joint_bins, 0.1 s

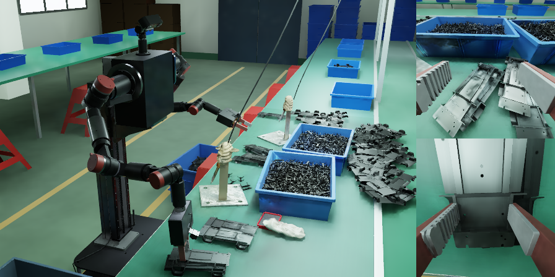R joints 142 -49 -96 -47 32 99 -33, 455 -624 47, 8 0 -100, 17 -99 1, 52. L joints -50 -88 106 -140 26 34 -19, 394 395 160, 93 -3 -36, -3 -100 0, 70. Camera 943 -1740 894, -32 88 -34, 94 34 0

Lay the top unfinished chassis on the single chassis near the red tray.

128 128 128 128 128 128 128 103 128 128 128 128 128 128 128 255
